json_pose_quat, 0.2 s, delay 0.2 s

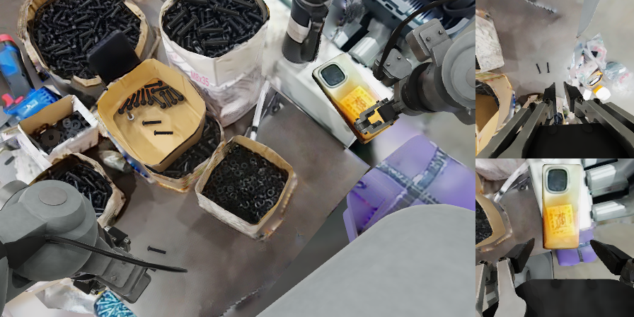R 248 -366 115, 23 -1 -97, -6 -100 0, 95. L 287 131 131, 0 0 -100, -40 92 0, 14. Camera 109 33 964, 24 -18 -95, -59 -81 0
{"right": {"position": [0.248, -0.366, 0.115], "rotation": [0.002, 0.993, -0.030, 0.117], "gripper": 0.095}, "left": {"position": [0.287, 0.131, 0.131], "rotation": [0.002, 0.203, -0.979, 0.000], "gripper": 0.014}}

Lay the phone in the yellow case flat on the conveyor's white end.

{"right": {"position": [0.253, -0.380, 0.172], "rotation": [0.003, 0.981, -0.014, 0.193], "gripper": 0.096}, "left": {"position": [0.287, 0.130, 0.131], "rotation": [0.002, 0.204, -0.979, -0.001], "gripper": 0.015}}
